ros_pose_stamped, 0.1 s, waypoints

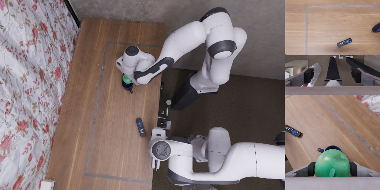R 538 -169 193, 14 16 -98, 78 -62 1, 65. L 330 256 311, 1 0 -100, 0 -100 0, 78. Camera 402 221 1252, 2 -25 -97, -100 -9 0
right_pose: {position: {x: 0.5375, y: -0.1692, z: 0.1935}, orientation: {x: -0.894, y: -0.434, z: -0.100, w: 0.042}}
right_gripper: {position: 0.0649}
left_pose: {position: {x: 0.3301, y: 0.2563, z: 0.3107}, orientation: {x: 1.000, y: -0.002, z: 0.006, w: 0.000}}
left_gripper: {position: 0.0778}

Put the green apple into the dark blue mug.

right_pose: {position: {x: 0.5459, y: -0.1637, z: 0.1856}, orientation: {x: -0.897, y: -0.430, z: -0.092, w: 0.045}}
right_gripper: {position: 0.0599}
